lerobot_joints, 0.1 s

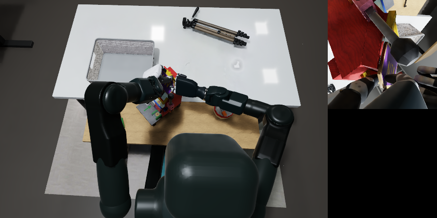R joints -86 -42 86 0 -70 1 -11, 512 38 276, 49 60 -63, -31 80 52, 5, tips -32 69 212, -23 93 205, -28 67 143, -46 80 131, -69 90 130. L joints -129 28 -139 -6 -117 13 43, 556 57 296, 48 -55 -69, 76 65 1, 32, tips 6 66 219, 1 118 214, 16 73 152, 34 84 140, 58 94 142. Camera 22 49 1137, 39 3 -92, 3 -100 -1
{"right_j1.pos": -85.7, "right_j2.pos": -42.2, "right_j3.pos": 85.5, "right_j4.pos": -0.3, "right_j5.pos": -70.4, "right_j6.pos": 1.1, "right_j7.pos": -10.7, "right_grip.pos": 5, "right_thumb_x.pos": -31.9, "right_thumb_y.pos": 69.1, "right_thumb_z.pos": 211.7, "right_index_x.pos": -23.0, "right_index_y.pos": 93.3, "right_index_z.pos": 204.8, "right_middle_x.pos": -27.9, "right_middle_y.pos": 66.7, "right_middle_z.pos": 143.1, "right_ring_x.pos": -45.7, "right_ring_y.pos": 79.9, "right_ring_z.pos": 130.7, "right_little_x.pos": -69.2, "right_little_y.pos": 89.8, "right_little_z.pos": 130.0, "left_j1.pos": -128.9, "left_j2.pos": 27.5, "left_j3.pos": -138.5, "left_j4.pos": -6.3, "left_j5.pos": -117.4, "left_j6.pos": 13.4, "left_j7.pos": 43.4, "left_grip.pos": 33, "left_thumb_x.pos": 6.4, "left_thumb_y.pos": 66.1, "left_thumb_z.pos": 218.7, "left_index_x.pos": 1.2, "left_index_y.pos": 118.4, "left_index_z.pos": 214.1, "left_middle_x.pos": 15.7, "left_middle_y.pos": 73.0, "left_middle_z.pos": 152.4, "left_ring_x.pos": 34.1, "left_ring_y.pos": 84.2, "left_ring_z.pos": 140.4, "left_little_x.pos": 58.1, "left_little_y.pos": 94.3, "left_little_z.pos": 142.3}

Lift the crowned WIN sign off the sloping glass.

{"right_j1.pos": -85.8, "right_j2.pos": -42.1, "right_j3.pos": 85.5, "right_j4.pos": -0.5, "right_j5.pos": -70.7, "right_j6.pos": 1.1, "right_j7.pos": -11.0, "right_grip.pos": 0, "right_thumb_x.pos": -31.9, "right_thumb_y.pos": 69.1, "right_thumb_z.pos": 211.7, "right_index_x.pos": -23.0, "right_index_y.pos": 93.3, "right_index_z.pos": 204.8, "right_middle_x.pos": -27.9, "right_middle_y.pos": 66.7, "right_middle_z.pos": 143.1, "right_ring_x.pos": -45.7, "right_ring_y.pos": 79.9, "right_ring_z.pos": 130.7, "right_little_x.pos": -69.2, "right_little_y.pos": 89.8, "right_little_z.pos": 130.0, "left_j1.pos": -128.9, "left_j2.pos": 27.5, "left_j3.pos": -138.6, "left_j4.pos": -6.3, "left_j5.pos": -117.5, "left_j6.pos": 13.4, "left_j7.pos": 43.3, "left_grip.pos": 0, "left_thumb_x.pos": 6.4, "left_thumb_y.pos": 66.2, "left_thumb_z.pos": 218.7, "left_index_x.pos": 1.2, "left_index_y.pos": 118.3, "left_index_z.pos": 214.1, "left_middle_x.pos": 15.7, "left_middle_y.pos": 73.0, "left_middle_z.pos": 152.4, "left_ring_x.pos": 34.1, "left_ring_y.pos": 84.2, "left_ring_z.pos": 140.4, "left_little_x.pos": 58.1, "left_little_y.pos": 94.3, "left_little_z.pos": 142.2}
